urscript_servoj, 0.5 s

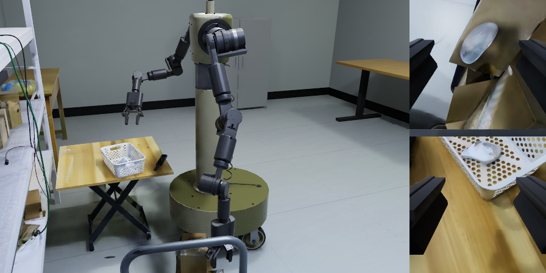R joints -70 59 64 -77 80 69 -75, 495 -185 193, 12 70 -71, 98 -18 -1, 51. L joints -80 -62 74 -29 -55 42 -52, 121 735 -110, 1 -6 -100, 93 37 -1, 61. Torso joints 110. Base. Camera 348 1886 848, -13 -93 -34, -99 14 0
servoj([-1.2224, 1.0256, 1.1186, -1.3431, 1.3933, 1.2112, -1.3176]) # right
rq_move(86) # right
servoj([-1.3965, -1.0758, 1.2987, -0.5112, -0.9671, 0.7271, -0.9127]) # left
rq_move(55) # left
set_torso([0.110])
set_base([0.000, 0.000, 0.0000])

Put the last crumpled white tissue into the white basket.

servoj([-1.1907, 0.9874, 1.1285, -1.4479, 1.3977, 1.2665, -1.2090]) # right
rq_move(89) # right
servoj([-1.4990, -1.0686, 1.4305, -0.3041, -1.1469, 0.6303, -0.7819]) # left
rq_move(56) # left
set_torso([0.061])
set_base([0.000, 0.000, -0.0007])
